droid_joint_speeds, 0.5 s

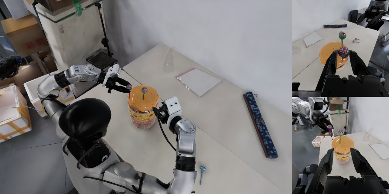R joints -77 -77 29 -6 86 42 43, 293 -51 300, 25 94 -25, 96 -27 -4, 39. L joints 34 109 74 -15 -101 40 -31, 280 113 293, 52 -76 -38, -82 -57 1, 26. Camera -94 -339 947, 46 43 -78, 69 -73 0

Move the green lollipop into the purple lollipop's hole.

[0.00, 0.00, 0.00, 0.00, 0.00, 0.00, 0.00, 0.51, 0.02, -0.02, -0.01, -0.02, 0.03, -0.02, 0.00, 1.00]
